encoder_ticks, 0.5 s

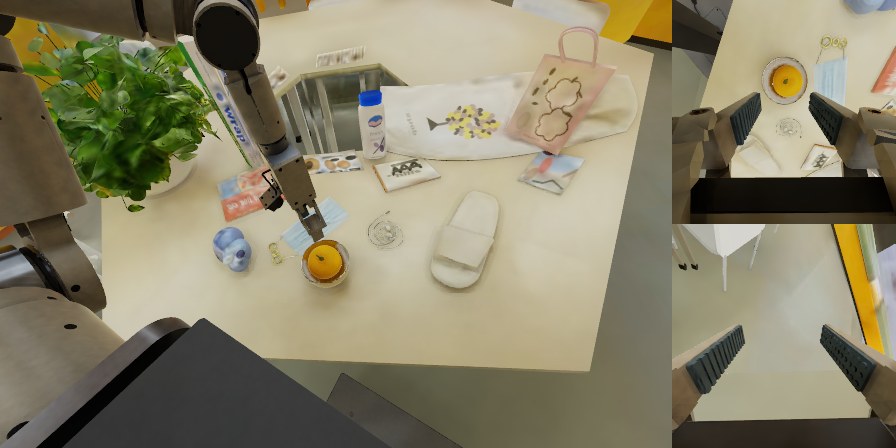R joints 94 54 61 117 29 -1 -120, 482 -598 254, 61 -10 -79, 53 -69 49, 75. L joints -76 73 54 -104 35 -62 -15, 405 278 209, 0 0 -100, 50 86 0, 50. Base. Head 32 59. Camera 211 29 624, 42 40 -81, 50 -85 -17
3112,2658,2737,3384,2376,2034,683,75,1185,2878,2657,861,2450,1342,1882,50,0,0,2048,2408,2714

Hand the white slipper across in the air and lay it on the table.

2916,2776,2952,3357,2170,1960,1002,75,1186,2878,2657,861,2451,1341,1881,50,0,0,2047,2408,2713
